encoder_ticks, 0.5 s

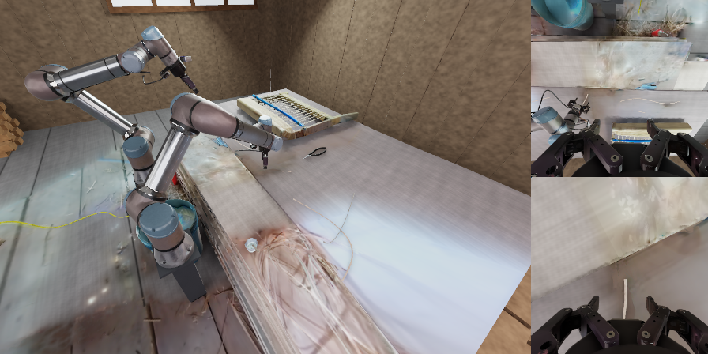R joints 106 -45 81 -125 -89 46, 650 50 88, -1 0 -100, 48 88 0, 88. L joints 72 -125 113 -103 -81 -14, 380 344 522, 47 2 -88, 0 100 2, 88. Camera 60 -872 919, 41 64 -65, 84 -54 0
3258,1535,2965,625,1030,2568,88,2872,621,3330,872,1127,1885,88

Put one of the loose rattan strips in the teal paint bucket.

3258,1536,2964,625,1030,2568,47,2872,621,3330,872,1127,1885,88
